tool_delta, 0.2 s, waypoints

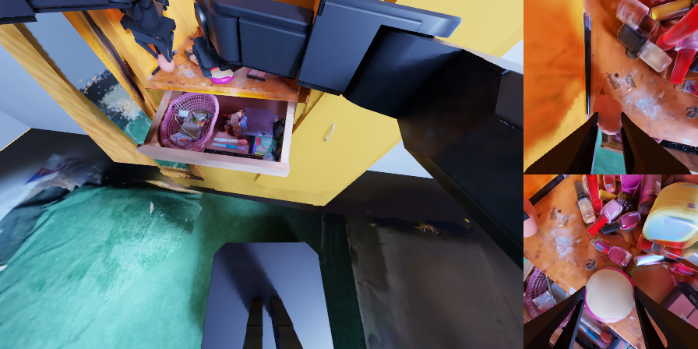R -120 223 479, -25 80 55, 89 -3 45, 68. L -287 206 514, -19 95 27, 97 22 -10, 28. Base. Camera 247, 0 87 50, 100 0 0

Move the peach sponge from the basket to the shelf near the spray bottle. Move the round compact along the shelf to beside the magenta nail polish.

R500500500500499500459 L498501508499500502490 B500500500
